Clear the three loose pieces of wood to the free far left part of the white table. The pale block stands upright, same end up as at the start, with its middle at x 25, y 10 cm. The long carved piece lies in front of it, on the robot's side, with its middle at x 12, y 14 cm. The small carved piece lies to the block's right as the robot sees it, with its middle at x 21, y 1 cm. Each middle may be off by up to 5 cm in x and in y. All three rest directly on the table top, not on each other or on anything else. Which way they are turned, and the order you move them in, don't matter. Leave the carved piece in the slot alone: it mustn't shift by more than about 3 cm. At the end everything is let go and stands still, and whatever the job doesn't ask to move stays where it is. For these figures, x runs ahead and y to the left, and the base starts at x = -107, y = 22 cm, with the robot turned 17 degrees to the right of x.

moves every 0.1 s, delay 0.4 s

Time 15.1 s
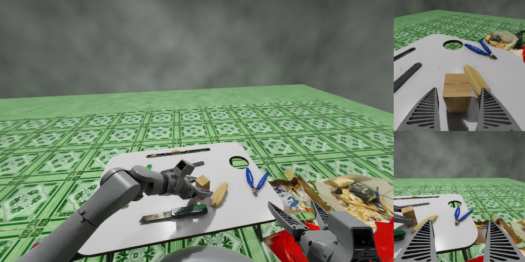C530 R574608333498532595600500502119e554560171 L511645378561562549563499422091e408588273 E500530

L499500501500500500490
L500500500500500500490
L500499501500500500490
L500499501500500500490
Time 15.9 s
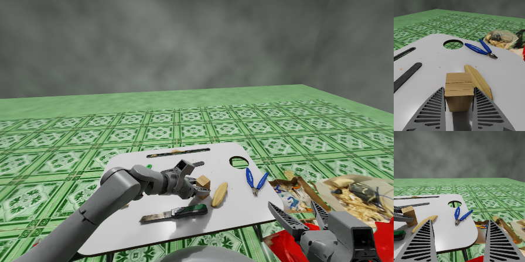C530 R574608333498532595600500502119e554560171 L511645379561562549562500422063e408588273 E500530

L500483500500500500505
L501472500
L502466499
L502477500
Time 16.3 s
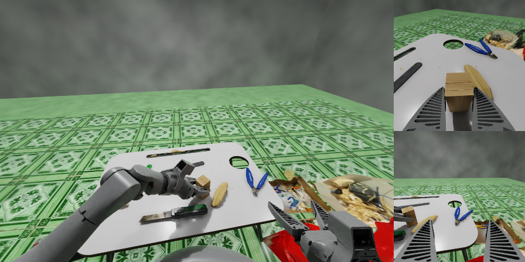C530 R574608333498532595600500502119e554560171 L510645378561563549563500422063e408587274 E500530

L503492499
L503498498
L502499498
L502499499
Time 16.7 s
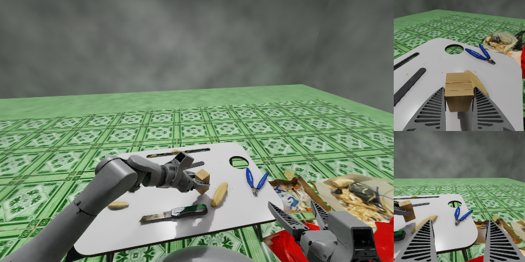C530 R574608333498532595600500502119e554560171 L510634379561563549563500422063e408586276 E500530

L502499499
hold
hold
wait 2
L487499506500498500500
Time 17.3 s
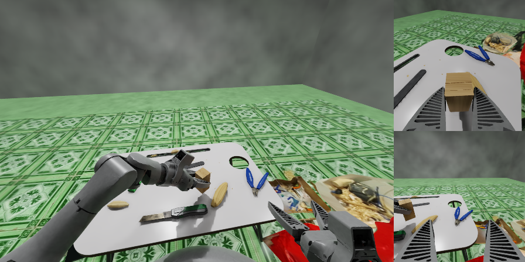C530 R574608333498532595600500502119e554560171 L510634378561562549563500422063e407586276 E500530

L474499512500496500500
L466501516500494500500
L467502515500494500500
L467501515500494500500
L467501514500494500500
L467501515500494500500e490492496
L467502515500493500500e490491497
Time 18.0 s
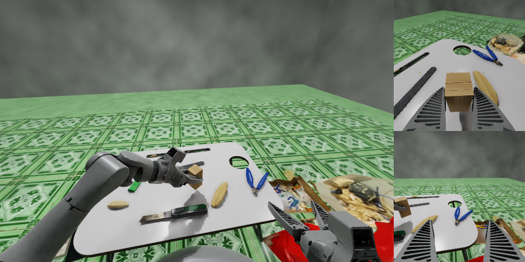C530 R574608333498532595600500502119e554560171 L499633385557562553568500427063e405584274 E500530

L463501517500492501500
L464501516500493501500
L465501516500493501500
L466500516500492500500
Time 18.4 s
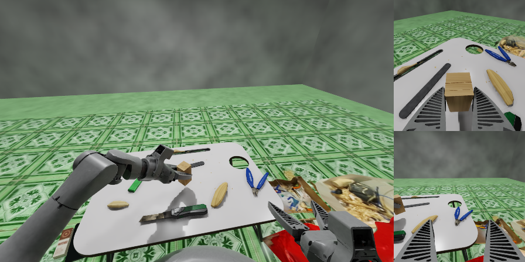C530 R574608333498532595600500502119e554560171 L486633391553562558574499433063e402583272 E500530

L466500516500492500500
L467502515500492500500
L466501515500492500500
L466501516500492500500e496494501
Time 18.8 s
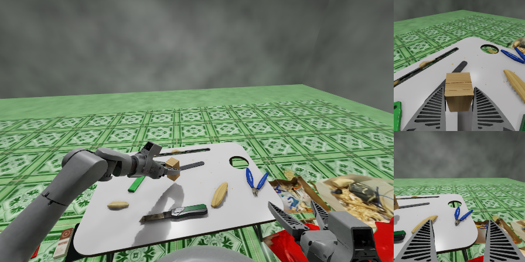C530 R574608333498532595600500502119e554560171 L472633398546562564581500442063e400581270 E500530

L466501516500492500500e496494503
L465499517500492501500
L465498517500492501500
L465498517500492500500
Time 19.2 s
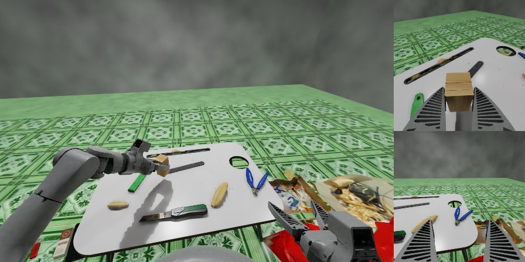C530 R574608333498532595600500502119e554560171 L459633404539562568587499451063e399580270 E500530

L465499517500492500500
L464500517500492500500
L464499518501492501500
L463498519501491501500
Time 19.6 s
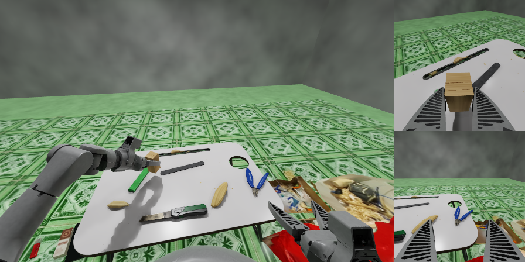C530 R574608333498532595600500502119e554560171 L445633410531563572592499461063e398579272 E500530

L464497518501492501500
L464497518501492501500e497492508
L463497518501492500500
L464497517500493500500
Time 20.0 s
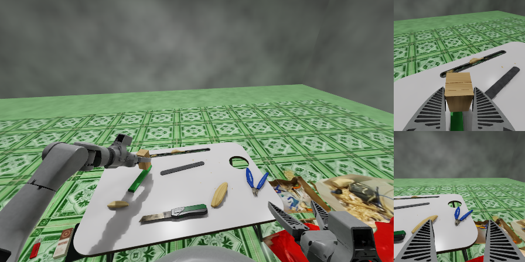C530 R574608333498532595600500502119e554560171 L432634417523563574596499471063e398578274 E500530

L465497517500493501500
L464497518501493501500
L464497518501493501500
L465498517501493501500
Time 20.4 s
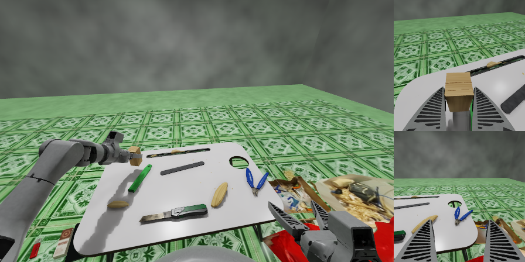C530 R574608333498532595600500502119e554560171 L418634423515563576598499482063e398575278 E500530

L466500518501494500500
L466503517500495500500
L469503516500495501500
L478500511501496501500
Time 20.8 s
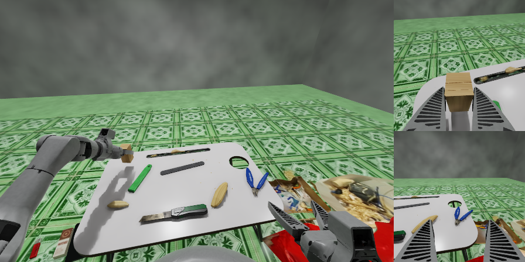C530 R574608333498532595600500502119e554560171 L404633430507563578600499491063e399572283 E500530

L488506507
L491513504
L492514503
L493510503
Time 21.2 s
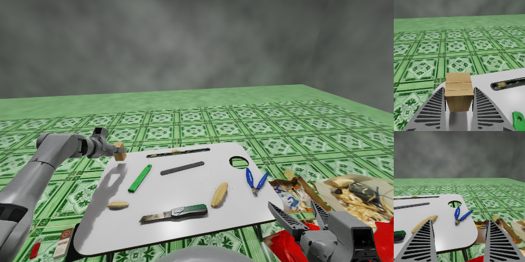C530 R574608333498532595600500502119e554560171 L393635436502563578600499498063e400568288 E500530

L495508503
L496506502
L496505502
L496505501
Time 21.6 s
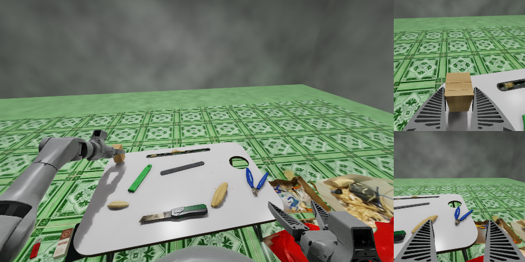C530 R574608333498532595600500502119e554560171 L390640437502562578600499498063e400568289 E500530

L496504501
L497504501
L497504502
L497503501
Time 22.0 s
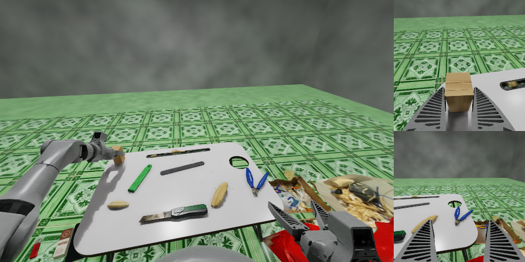C530 R574608333498532595600500502119e554560171 L389643437502562578600499498063e401567290 E500530

L498501501500500501532
L498500501500500501532
L498500500500500501519
L498500500
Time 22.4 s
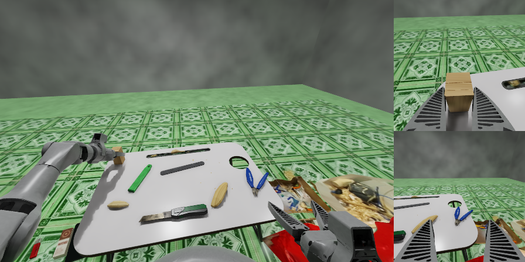C530 R574608333498532595600500502119e554560171 L389645438502562578600499498063e401567291 E500530

hold
hold
hold
hold
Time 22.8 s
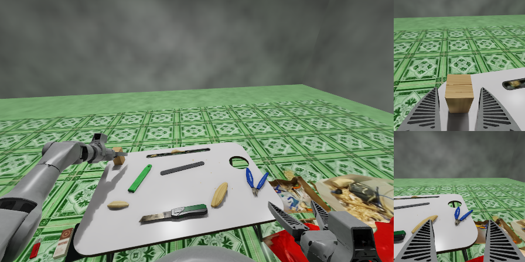C530 R574608333498532595600500502119e554560171 L389644438502562578600499498093e402567291 E500530

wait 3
L500491488
L500481477
L506478463499501500500
L513477456498502500500
L521487461497503500500
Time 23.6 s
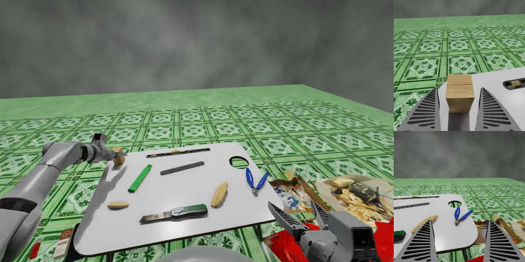C530 R574608333498532595600500502119e554560171 L389642437501562579600500498093e400568288 E500530

L528496469496503500500
L531498473496503500500
L520499484498503500500
L522501487498503499496
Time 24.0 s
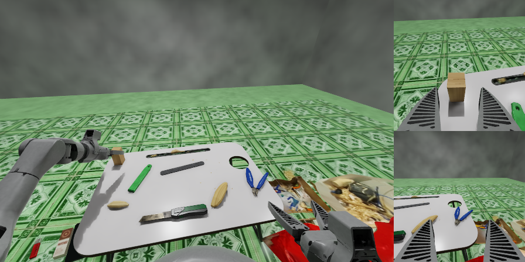C530 R574608333498532595600500502119e554560171 L392632423503562578600500497093e396572277 E500530

L529499485498503499500
L536499483497503500500
L523501488498502500500e498500496
L524501490498503499500e497497497
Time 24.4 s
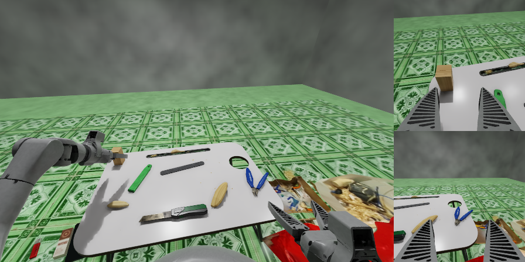C530 R574608333498532595600500502119e554560171 L401631416505565576600500493093e395575271 E500530

L526501488498503500500
L536502485497504500500
L525503490498503499500
L524502491498503499495e498497501
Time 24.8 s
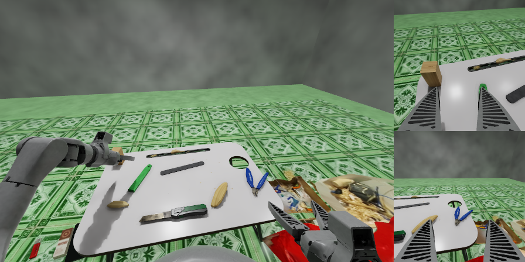C530 R574608333498532595600500502119e554560171 L412630411507567574599500490090e396577270 E500530

L531502488497503500495e499497503
L533500487497504501500
L521499492498503500500
L524500491498503500500
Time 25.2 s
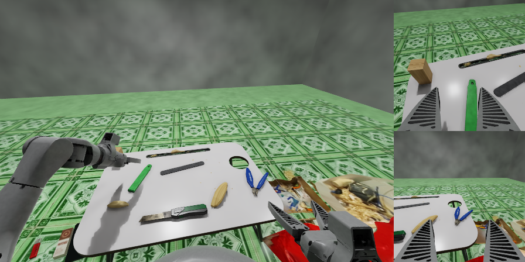C530 R574608333498532595600500502119e554560171 L423632407511569571599499486088e398579271 E500530

L531501488498504500500e500497505
L538501486497505500500
L519498493
L520498493499502500495
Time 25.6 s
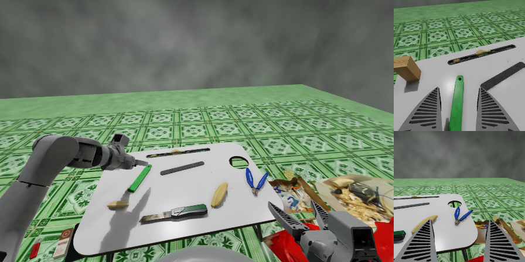C530 R574608333498532595600500502119e554560171 L433632403512572569598500483085e398579272 E500530

L530500489498504500495e500495508
L537501487497505501495e501494511
L518497495
L520496495499502500500
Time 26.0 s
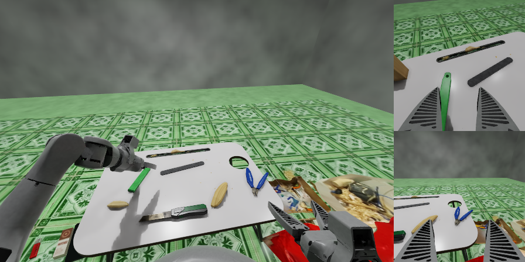C530 R574608333498532595600500502119e554560171 L444632399515574566598500479083e399578275 E500530

L530499490498504500500e502495510
L538501486497505500500e501492513
L517496495
L519496495499502500500
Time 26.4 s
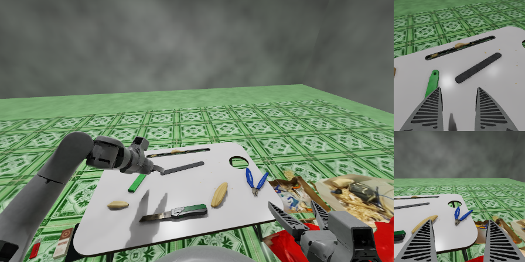C530 R574608333498532595600500502119e554560171 L454633395516576563597500475078e400577278 E500530

L529498490498504500500e501490513
L537499488497505500500e500485517
L517495497
L518495497500502501500
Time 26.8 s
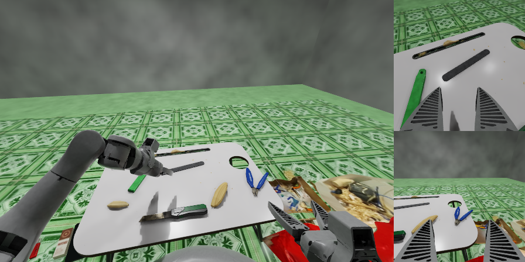C530 R574608333498532595600500502119e554560171 L465634390519578560595500470078e401575282 E500530

L528499490498503501500e490461521
L529494492499503501500
L512487504
L516488502501501500500
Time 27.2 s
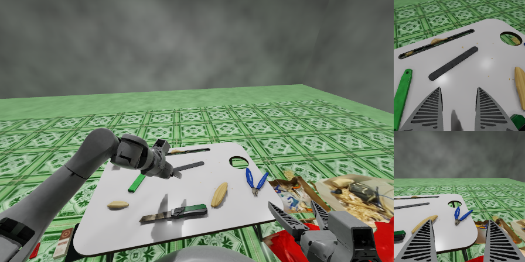C530 R574608333498532595600500502119e554560171 L478636385522581555593499464078e401570288 E500530

L528496492498503500500e505466524
L532492493499503500500
L518486504
L521489501501502500500
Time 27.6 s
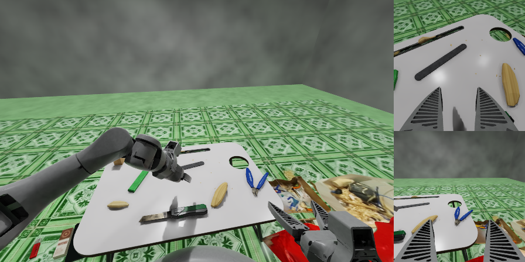C530 R574608333498532595600500502119e554560171 L488637381523583552592499461078e400557296 E500530

L531497491498503501500e517470525
L537492492499504500500e523466528
L523486503
L524490500501502500500
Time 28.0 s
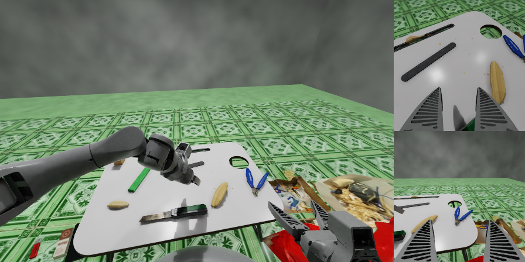C530 R574608333498532595600500502119e554560171 L497638377523584549591499458078e404547305 E500530

L531499491498502501500
L535498491498503500500
L525494498
L519502496499502500500e517487510
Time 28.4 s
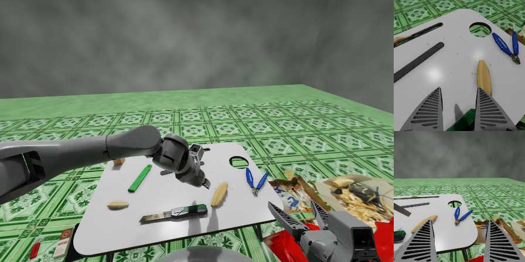C530 R574608333498532595600500502119e554560171 L508637374524585547589500455078e411539312 E500530

L517505496e519486510
L518500500500501500500
L515501499
L512503497499501500500
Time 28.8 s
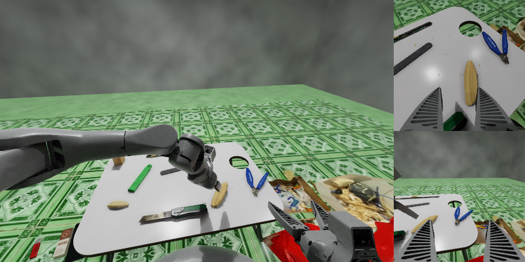C530 R574608333498532595600500502119e554560171 L518639371525587543588499452078e419535318 E500530

L509503496e513483506
L507504495e513478505
L508495503501501500500
L508496501
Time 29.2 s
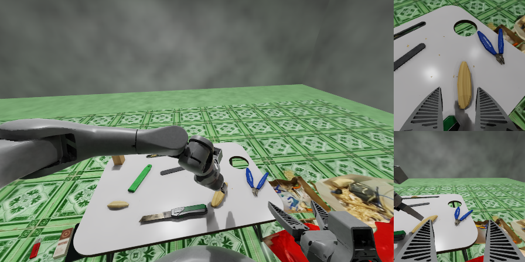C530 R574608333498532595600500502119e554560171 L523639372525586544587500451078e425531321 E500530

L506501497
L506503496e511484503
L504503497e512480503
L505493504
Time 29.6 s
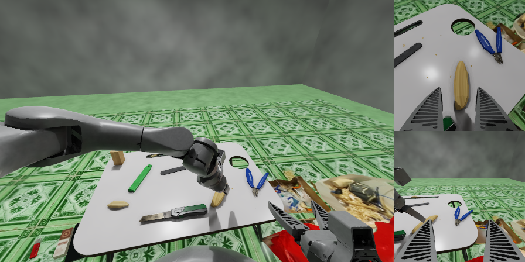C530 R574608333498532595600500502119e554560171 L526640371525587543587500450078e430526322 E500530

L503495502
L501499498
L501500497
hold
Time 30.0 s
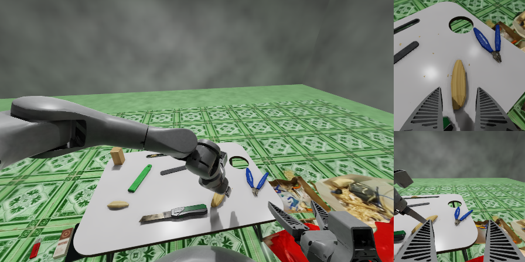C530 R574608333498532595600500502119e554560171 L527641370525587543587500450078e433523323 E500530

hold
hold
hold
hold
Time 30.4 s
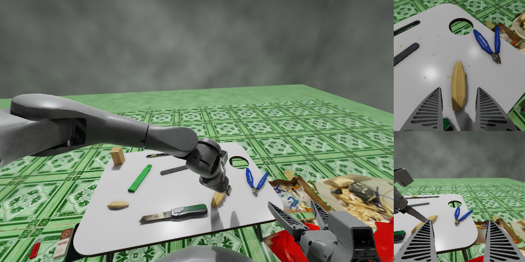C530 R574608333498532595600500502119e554560171 L527641370525587543587500450078e433523323 E500530

L503511505499501500500
L505522511
L504529513
L505529511500502500500
L504523508e515506503
L502518506e515503502
L503506507501500500495
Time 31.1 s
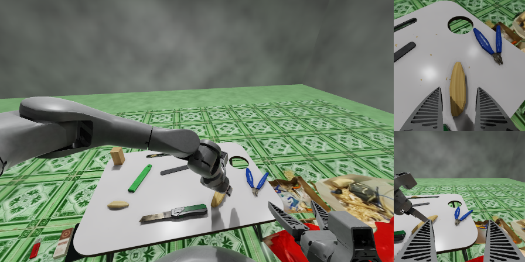C530 R574608333498532595600500502119e554560171 L529647374526587542586499450078e436525324 E500530

L501502503501500500495
L499501501501500501490
L499501501500500501490
L499501500500500500490
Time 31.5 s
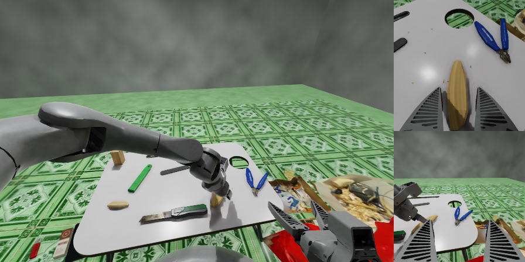C530 R574608333498532595600500502119e554560171 L531654376527587541586498448076e441528325 E500530

L499501500500500500490
L499501500500500500490
L499500501500500500490
L499500501500500500490
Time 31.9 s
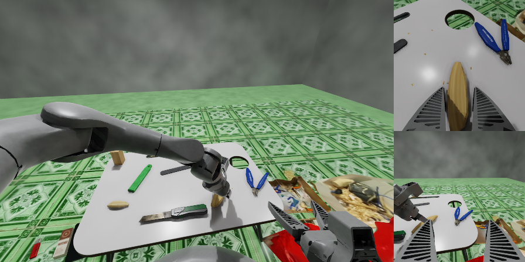C530 R574608333498532595600500502119e554560171 L531654376526587541586499448061e442528325 E500530

L499500501500500500490
L499500500500500500490
L500500500500500500495
L500500500500500500495
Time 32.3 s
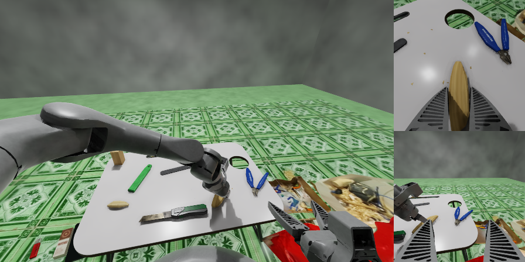C530 R574608333498532595600500502119e554560171 L531655376527587541586498448046e441528325 E500530

L500492500500500500495
L500483500500500500505
L501472500
L500466500
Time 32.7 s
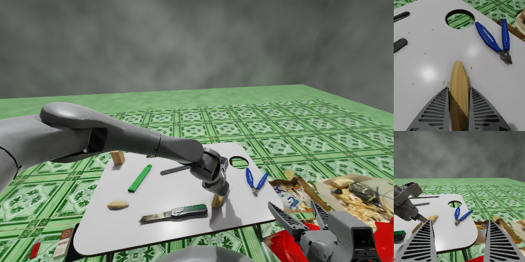C530 R574608333498532595600500502119e554560171 L530655376527587541586498448045e441527325 E500530

L500477501
L500491501
hold
hold
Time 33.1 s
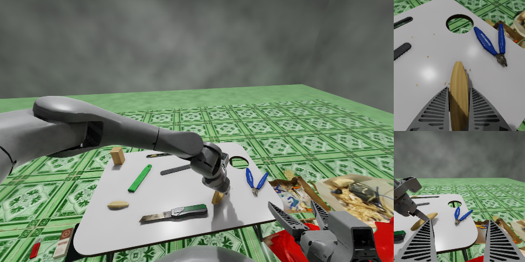C530 R574608333498532595600500502119e554560171 L530646376526587541586498448045e440524325 E500530

hold
hold
hold
hold
hold
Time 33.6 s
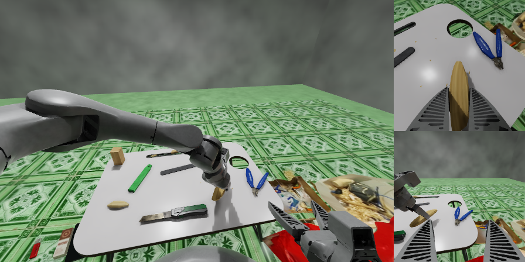C530 R574608333498532595600500502119e554560171 L530644376526587541586499448045e438521324 E500530

L485499503500499500500
L471498506500498500500
L476499506
L476498506501498501500
L469498507501497501500e482491494
L462497509501496500500
L477495509
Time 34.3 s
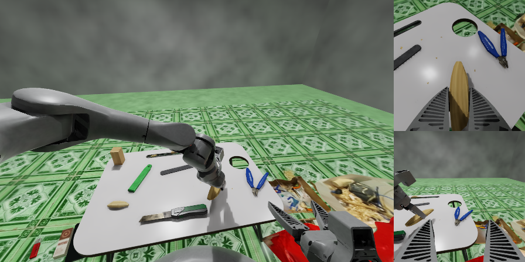C530 R574608333498532595600500502119e554560171 L523643378526587542587498450045e433520323 E500530

L476497508501497500500
L469498508500497500500
L463498509500496500500
L475498507
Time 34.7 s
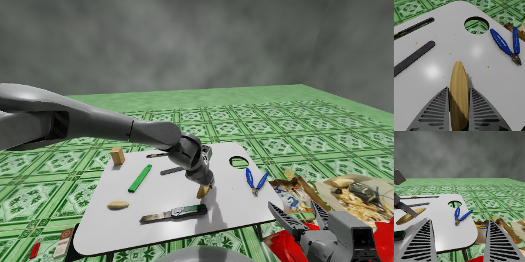C530 R574608333498532595600500502119e554560171 L512642380524587543589499454045e425517320 E500530

L476499506501497500500
L469499507501497500500
L463499508500496500500
L475498506
